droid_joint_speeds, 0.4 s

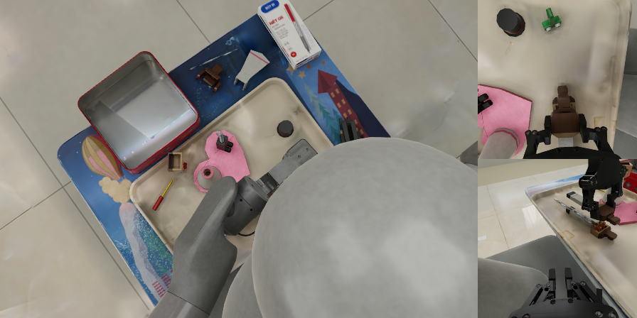R joints -5 42 -95 -58 3 -58 -28, 33 -116 46, 41 84 -34, 90 -44 0, 12. L joints -5 19 67 -96 24 60 -37, 175 -30 58, 4 -25 -97, -99 -13 0, 36. Camera 107 74 1241, 13 -9 -99, -59 -81 0

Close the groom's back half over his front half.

[0.00, 0.00, 0.00, 0.00, 0.00, 0.00, 0.00, 0.84, 0.15, -0.11, -0.16, 0.09, 0.15, -0.05, -0.02, 0.57]
